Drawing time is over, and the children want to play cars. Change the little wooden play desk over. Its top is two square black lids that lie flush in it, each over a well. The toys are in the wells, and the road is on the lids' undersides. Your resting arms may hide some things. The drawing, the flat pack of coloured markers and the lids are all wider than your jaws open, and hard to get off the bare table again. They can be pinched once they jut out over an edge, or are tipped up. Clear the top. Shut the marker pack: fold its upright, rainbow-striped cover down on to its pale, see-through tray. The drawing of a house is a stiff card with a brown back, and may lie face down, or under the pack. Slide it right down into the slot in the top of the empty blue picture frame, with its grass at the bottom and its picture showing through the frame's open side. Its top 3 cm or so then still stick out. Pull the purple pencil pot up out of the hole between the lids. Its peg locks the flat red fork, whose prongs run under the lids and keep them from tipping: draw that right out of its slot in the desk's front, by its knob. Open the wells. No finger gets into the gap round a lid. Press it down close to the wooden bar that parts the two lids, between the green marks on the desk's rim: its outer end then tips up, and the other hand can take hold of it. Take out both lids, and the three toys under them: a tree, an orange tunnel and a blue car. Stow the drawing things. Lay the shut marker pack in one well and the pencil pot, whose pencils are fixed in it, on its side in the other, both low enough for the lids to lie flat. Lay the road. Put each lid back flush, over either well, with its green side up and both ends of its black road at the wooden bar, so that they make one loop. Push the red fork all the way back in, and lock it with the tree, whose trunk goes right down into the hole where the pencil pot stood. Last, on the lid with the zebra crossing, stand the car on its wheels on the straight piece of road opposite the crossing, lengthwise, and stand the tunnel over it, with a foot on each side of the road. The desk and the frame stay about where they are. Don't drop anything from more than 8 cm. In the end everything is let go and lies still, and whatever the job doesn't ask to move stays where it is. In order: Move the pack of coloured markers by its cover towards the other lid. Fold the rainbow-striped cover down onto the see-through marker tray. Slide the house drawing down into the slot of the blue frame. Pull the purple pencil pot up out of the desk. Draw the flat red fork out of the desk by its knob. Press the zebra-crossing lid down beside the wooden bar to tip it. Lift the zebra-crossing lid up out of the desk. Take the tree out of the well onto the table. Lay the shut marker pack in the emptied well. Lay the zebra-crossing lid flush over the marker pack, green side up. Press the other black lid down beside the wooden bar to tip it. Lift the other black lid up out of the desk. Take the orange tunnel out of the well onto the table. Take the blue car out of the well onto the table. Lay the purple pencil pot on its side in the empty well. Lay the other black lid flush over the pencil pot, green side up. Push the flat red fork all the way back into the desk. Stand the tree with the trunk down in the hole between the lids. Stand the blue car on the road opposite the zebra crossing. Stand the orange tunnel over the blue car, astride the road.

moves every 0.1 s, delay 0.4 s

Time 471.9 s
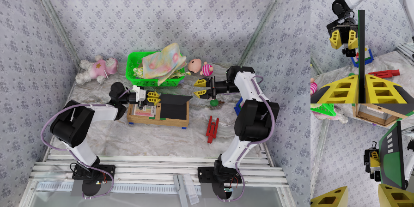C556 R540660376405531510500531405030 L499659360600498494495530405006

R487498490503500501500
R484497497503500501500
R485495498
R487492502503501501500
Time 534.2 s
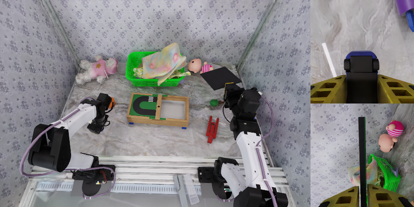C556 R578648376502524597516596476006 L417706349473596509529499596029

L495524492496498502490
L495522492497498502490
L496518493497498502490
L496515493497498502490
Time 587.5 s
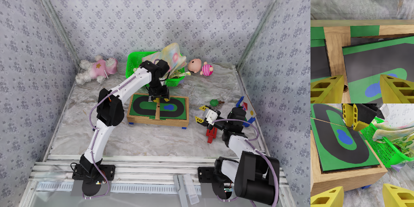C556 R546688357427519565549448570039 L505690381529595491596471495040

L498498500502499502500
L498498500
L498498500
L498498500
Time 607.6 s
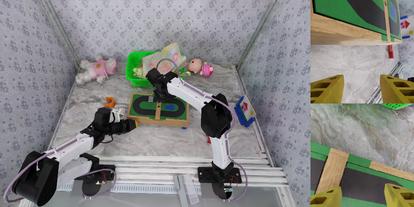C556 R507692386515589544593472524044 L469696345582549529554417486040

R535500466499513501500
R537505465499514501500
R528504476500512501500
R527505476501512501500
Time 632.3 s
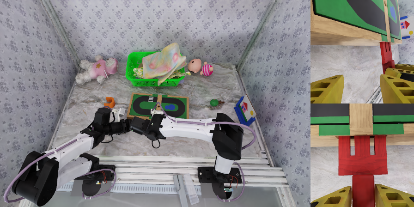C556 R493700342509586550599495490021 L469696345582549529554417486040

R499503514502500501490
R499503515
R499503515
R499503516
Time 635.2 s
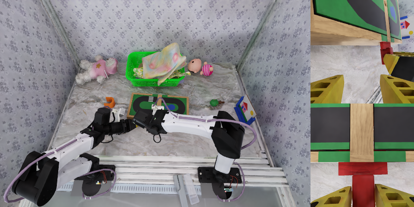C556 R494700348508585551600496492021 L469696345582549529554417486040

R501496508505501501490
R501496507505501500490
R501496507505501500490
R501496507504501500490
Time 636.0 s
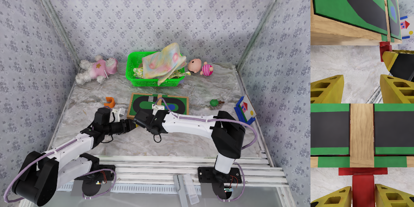C556 R494701350507584553600497492021 L469696345582549529554417486040

R500504494497499500500
R500505492496499500500
R500505492496499500500
R499504488496499499500
R499504484495499499500
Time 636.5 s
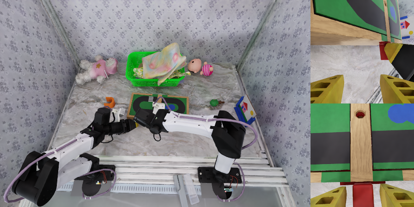C556 R495699354508580559599498490033 L469696345582549529554417486040

R499504481494500499500
R499504477494501499500
R499503477494501499500
R500503478494502499500
R501502481494502499500
R501501482494502499500
R501501482494502499500
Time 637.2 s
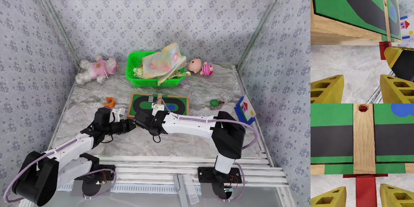C556 R493699351507580559600498491034 L469696345582549529554417486040

R500500481494502499500
R499500484494501500500
R499499487495501500500
R499499490495501500500
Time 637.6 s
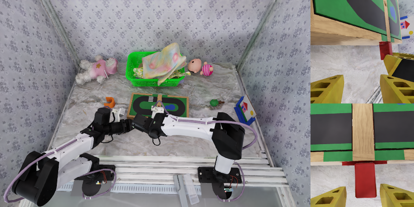C556 R493699348508581558599497490034 L469696345582549529554417486040

R499499490495501500500
R499499490495501500500
R499499490495501500500
R498500491495500500500
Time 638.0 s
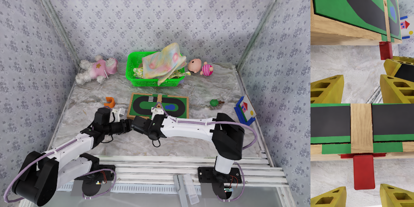C556 R493700346509582557599497489034 L469696345582549529554417486040

R499502492495500500500
R500504494496500500500
R500504496
R499503497
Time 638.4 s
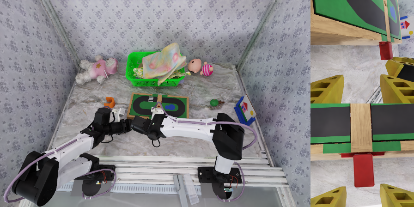C556 R493698346509582557599497488034 L469696345582549529554417486040

R499502499
hold
hold
hold
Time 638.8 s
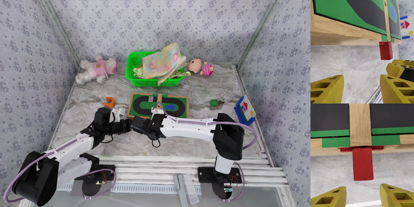C556 R493699344509584554599497488034 L469696345582549529554417486040

R500501501500500500467
R500501501500500500467
R500501501500500499488
hold
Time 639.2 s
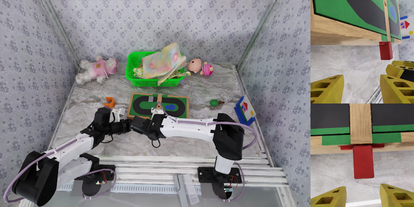C556 R493699343509584553599497488034 L469696345582549529554417486040

hold
hold
hold
hold
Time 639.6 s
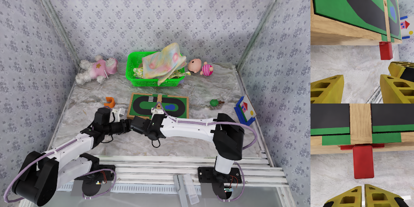C556 R493699344509584553599497488000 L469696345582549529554417486040

R501502502
R501502502
R502502506
R502501508
R502501511
R502500513
R501501513
R502500515
R502500515
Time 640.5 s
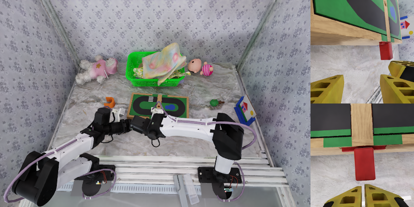C556 R493699344509584553599497488000 L469696345582549529554417486040

R502500515504501500500
R502500514504502500500
R502499513505502500500
R502500510505502500500
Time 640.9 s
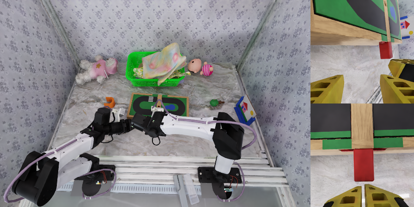C556 R493699345508586551599496490000 L469696345582549529554417486040

R501500507505502500500
R501500504505502500500
R501500502505502500500
R501500500505502500500
R501500498505502500500
R501500498505501500500
R502501500504501499500
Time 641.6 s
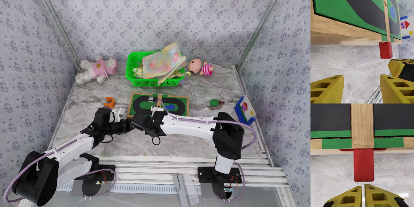C556 R493699345508586550599496490000 L469696345582549529554417486040

R503501502504502499500
R504501503504502499500
R504501503504502499500
R504501503504501499500
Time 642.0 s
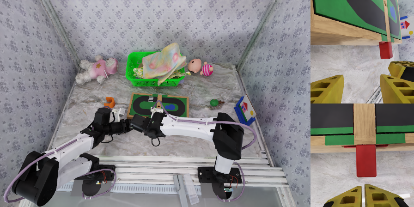C556 R492699344508586551599497490000 L469696345582549529554417486040

R503502502503501499500
R503502501
hold
hold
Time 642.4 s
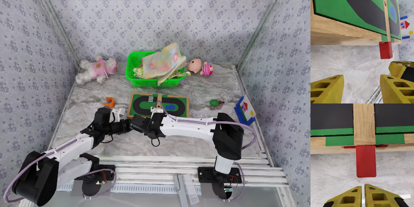C556 R492698344508585552599497489000 L469696345582549529554417486040

hold
hold
hold
hold
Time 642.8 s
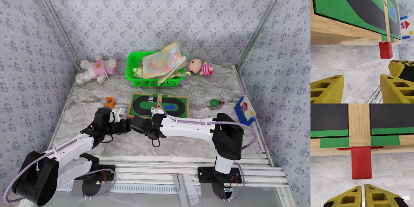C556 R494699344510584554599495488000 L469696345582549529554417486040

hold
hold
hold
R499492498500500500540 L501492504504501501500
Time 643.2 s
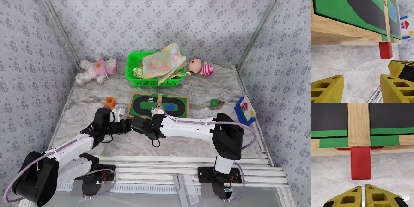C556 R494699344510584554599495488000 L469696345582549529554417486040

R499484496500500500540 L502484507507503502500
R501471496499498499540 L503466513516506503500
R503458497499497498531 L505450519523508505500
R514461508498492491522 L506454522531511507500
R526469518496486484507 L506467523535513509500
R538480526494480477500 L505488524538514511500
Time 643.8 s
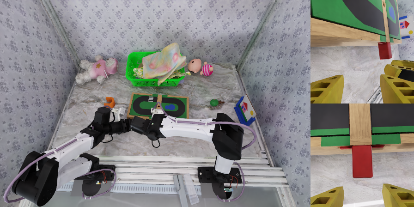C556 R493699344510584554599495489043 L469694346582549530555418483040

R543486532492477474500 L507496528542514512500
R542487530489473474500 L509494529547515511500
R539486527488471475500 L510490527551516510500
R538486524486470477500 L508490520545513508500
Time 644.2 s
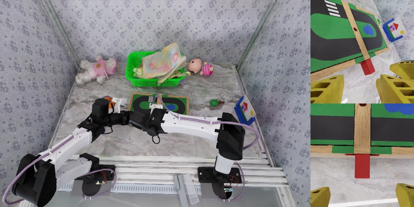C556 R495691346512583554599488495069 L471682352583543535555429456040

R538487522484469478500 L505493513537511507500
R539488520482469480500 L504493506525508504500
R539488518481469481500 L503495502516505502500
R539488515481468483500 L502498499509504501500
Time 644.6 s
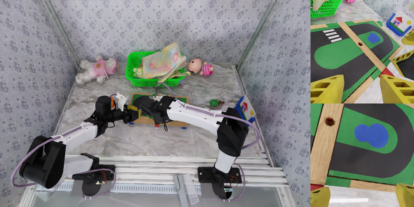C556 R510692357525583550592463516069 L473683360584537540554458427040

R539488513480468484500 L501502498505503501500
R540488511479468485500 L501505497502503501500
R541489509478468486500 L501506497
R540489507478468488500 L501505497
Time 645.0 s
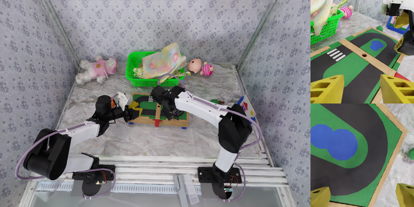C556 R524692364532584543575449543069 L474681363585530544551479416040

R539488506477467490500 L500504498
R539488503477467492500
R539488502477467493500
R539488499476467494500
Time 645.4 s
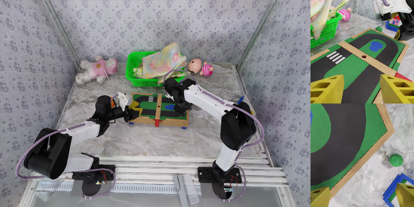C556 R540692368538586536551449569069 L474681363585529543549482415040

R539488497476467495500
R538489496476467497500
R536490496477468499500
R528499510480471501500
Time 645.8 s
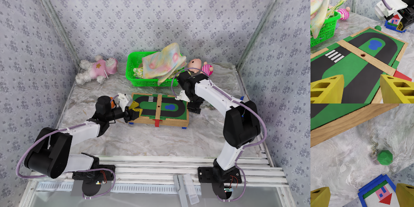C556 R556692370540588527525461589069 L474682363586529542548482414040

R520509523483475502500
R513524539486479503500
R509541549487483503500
R505539545491487505500
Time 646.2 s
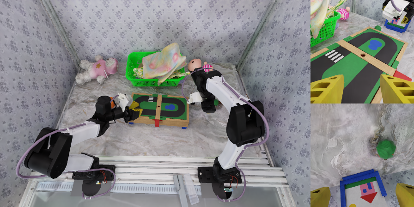C556 R571691370541590518500481598069 L474682363586529542548482414040

R503530538495490506500
R499513524498493506500
R497504515499495506500
R495501508499496506500
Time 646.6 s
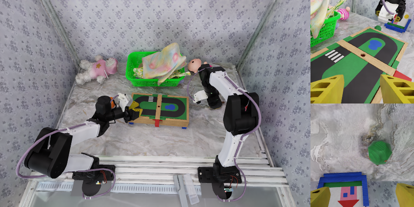C556 R579699380541591511483496598069 L474682363586529542548482414040

R495503505499497506500
R495503504498498506500
R496503504498498506500
R497503503498499505500
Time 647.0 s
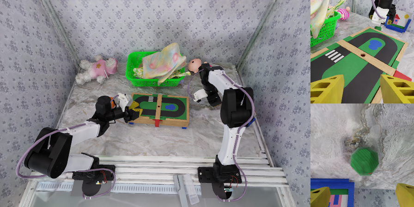C556 R581703387540591511478497598069 L474682363586529542548482414040

R498503500498499503500
R498503498
R499501497
R499501498
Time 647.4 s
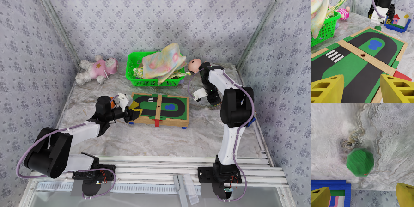C556 R580703388537592513476496597069 L474682363586529542548482414040

R500500498
R501500498
R500499498
R500500498
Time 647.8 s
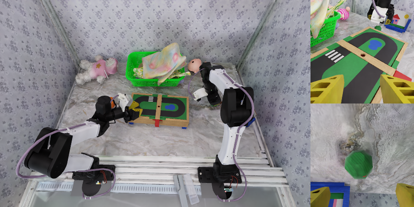C556 R580704388535593512476497597069 L474682363586529542548482414040

hold
hold
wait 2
R503505499
R506511500
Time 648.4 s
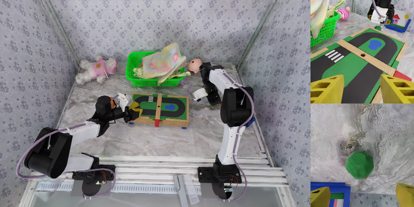C556 R580704388535593511476497597069 L474682363586529542548482414040

R510519500
R513526500
R512527501
R509524504
R506520506503498500500
R506517506503498500500
R506516505
R506514505
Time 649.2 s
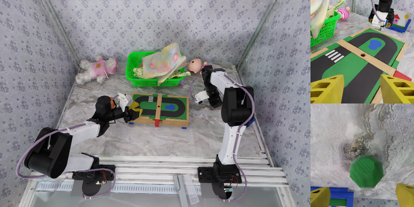C556 R583710387535593509477500597069 L474682363586529542548482414040

R505514503
R505515502
R505515502
R504512502
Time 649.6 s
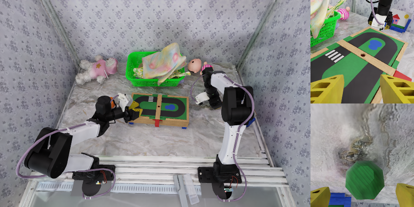C556 R584713388535593510476498597069 L474682363586529542548482414040

R503510501
R503507500
R503507500
R502507500
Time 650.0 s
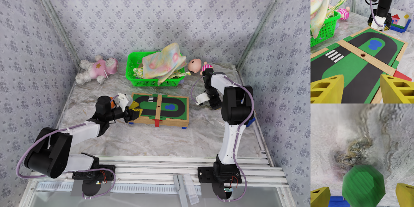C556 R585715388535593511475498597069 L474682363586529542548482414040

R502507500
R502505500
R502502501
hold
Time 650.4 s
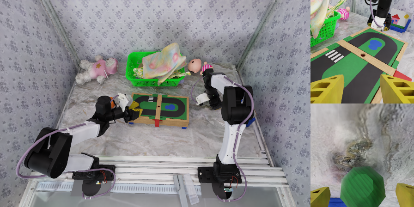C556 R586716388535593511475498597069 L474682363586529542548482414040

hold
hold
hold
R499500499500500500460
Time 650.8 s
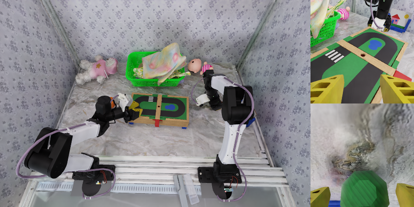C556 R586717388535593512475497597069 L474682363586529542548482414040

R499500499500500500460
R499499500500500500460
R499499500500500500460
R499499500500500500460
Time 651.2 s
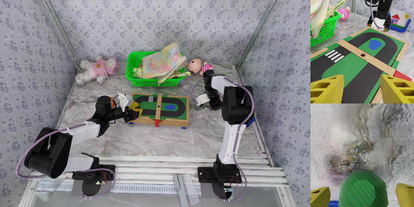C556 R586718388535593512475497597059 L474682363586529542548482414040

R499499500500500500460
hold
hold
hold
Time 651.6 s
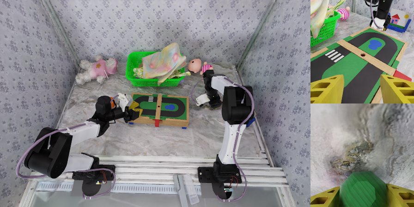C556 R586718388535593512475497597042 L474682363586529542548482414040

hold
R500491499
R500483499
R496466499502502501490
R491449500504503503490
R473438502514508509490
R456432502522513515490
R439434497526517522490
R431441493527519528490
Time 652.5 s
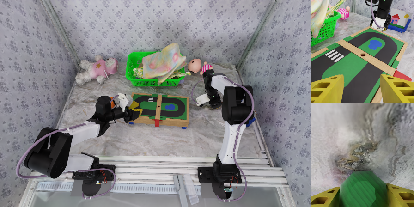C556 R586716388535593510475499597042 L474682363586529542548482414040

R431449485524520532490
R432452484522521535490
R432450485521521538490
R432446485521520541490
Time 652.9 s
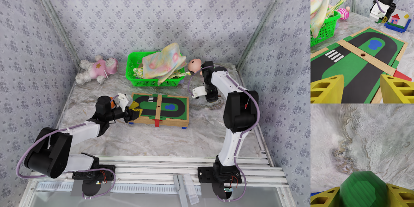C556 R573699389525593526486477596042 L474682363586529542548482414040

R434444480517518543490
R435442477515516544490
R435444477511514545490
R434448477508512546490
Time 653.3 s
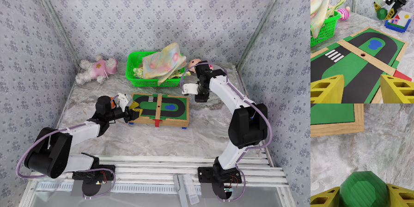C556 R552688381503592539511461591042 L474682363586529542548482414040

R429460491505510545490
R423470504503508544490
R418477514501506543490
R415480517499504543490
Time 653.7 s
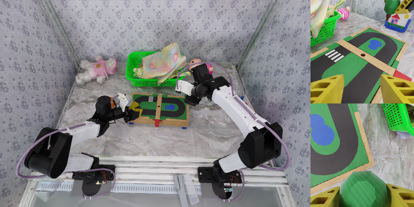C556 R533676372478584550538460584042 L474682363586529542548482414040

R429487516499502536490
R443490513501501530490
R463487512504501522490
R475484511506501517490
